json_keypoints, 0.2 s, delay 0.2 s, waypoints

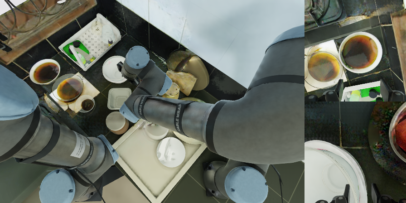R 496 133 66, 29 29 -91, -63 -66 -41, 36. L 523 581 290, 8 -4 -100, 86 51 5, 59. Camera 81 1 761, 37 -1 -93, -1 -100 0
{"right": {"points": [461.8, 98.2, 176.0, 513.8, 151.4, 77.7, 478.4, 114.4, 54.9]}, "left": {"points": [513.1, 586.0, 409.1, 557.3, 601.0, 291.7, 489.0, 560.7, 287.7]}}

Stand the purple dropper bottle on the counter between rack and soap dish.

{"right": {"points": [447.2, 78.4, 233.9, 500.8, 133.4, 136.5, 461.2, 92.1, 111.5]}, "left": {"points": [511.7, 586.0, 409.9, 556.3, 601.0, 292.6, 488.7, 560.7, 288.3]}}
